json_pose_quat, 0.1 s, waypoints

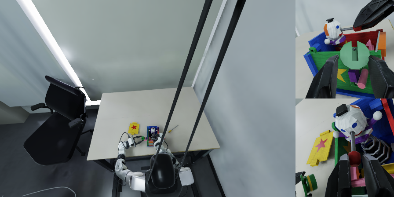R 316 9 133, 86 20 -47, -10 -84 -54, 12. L 311 109 122, 26 -96 5, -94 -27 -23, 31. Camera -77 75 1094, 65 -4 -76, -9 -100 -2
{"right": {"position": [0.316, 0.009, 0.133], "rotation": [0.220, -0.836, 0.183, -0.468], "gripper": 0.012}, "left": {"position": [0.311, 0.109, 0.122], "rotation": [0.371, 0.497, -0.479, 0.621], "gripper": 0.031}}

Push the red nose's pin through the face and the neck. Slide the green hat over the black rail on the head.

{"right": {"position": [0.322, 0.009, 0.133], "rotation": [0.219, -0.836, 0.182, -0.469], "gripper": 0.009}, "left": {"position": [0.311, 0.108, 0.122], "rotation": [0.371, 0.494, -0.479, 0.623], "gripper": 0.016}}
